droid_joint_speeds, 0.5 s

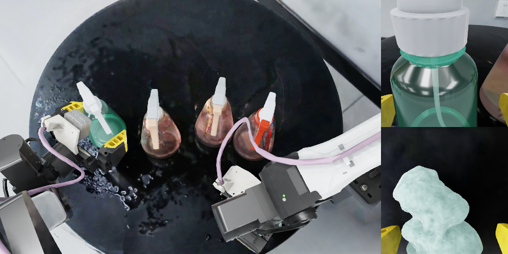R joints 72 104 59 -48 0 60, 87 -34 18, -2 -4 -100, 22 -98 3, 85. L joints -8 128 57 47 67 21, 422 99 68, 23 -96 -16, -97 -23 2, 94. Camera 92 143 721, 30 -24 -92, -63 -78 0

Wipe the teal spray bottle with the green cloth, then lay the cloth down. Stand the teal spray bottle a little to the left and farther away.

[0.00, 0.01, 0.01, -0.01, 0.00, 0.00, 0.10, 0.00, 0.00, 0.01, -0.04, 0.01, 0.04, 0.00]
